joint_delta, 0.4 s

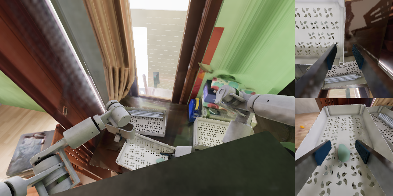R joints -42 83 -52 -99 -35 62 111, 239 -123 109, 45 67 -59, 83 -56 -1, 56. L joints -124 -114 155 -55 -23 92 149, 394 59 147, -4 2 -100, 58 81 -1, 36. Torso joints 358. Base. Head -16 52. Camera 59 -16 882, 63 -15 -76, -26 -97 -3

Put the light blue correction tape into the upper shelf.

R549454495354516566446501 L501500500505501495501499 T502 B500500500 E500500
